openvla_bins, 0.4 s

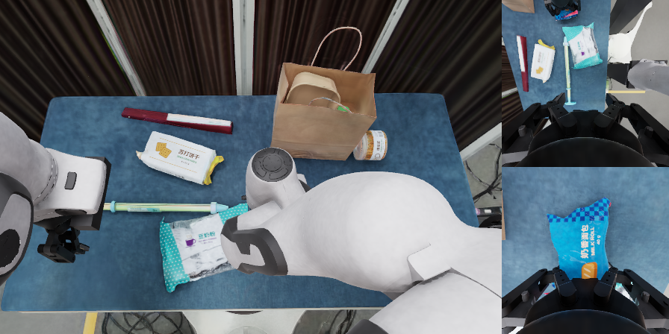R 32 124 868, -1 39 92, 15 91 -39, 68. L -269 87 561, -2 39 92, -1 92 -39, 85. Camera 869, 1 -39 -92

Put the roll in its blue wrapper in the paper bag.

128 127 128 128 128 128 203 128 128 128 128 128 128 255
